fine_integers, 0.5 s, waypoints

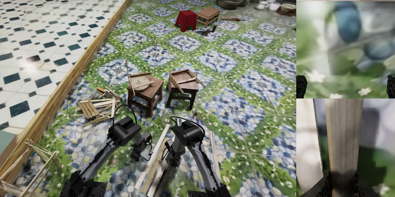R 244 -170 -259, 0 0 -100, -41 -91 0, 26. L 280 77 -230, 1 0 -100, -92 40 0, 89. Camera -87 15 843, 65 2 -76, 8 -100 3
24381,-17040,-25920,30671,-6638,50,2571,27984,7671,-23029,-17159,26231,14,8867

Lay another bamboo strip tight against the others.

23978,-16791,-27580,30753,-6585,-8,1230,27994,7690,-23033,-17150,26223,23,8912
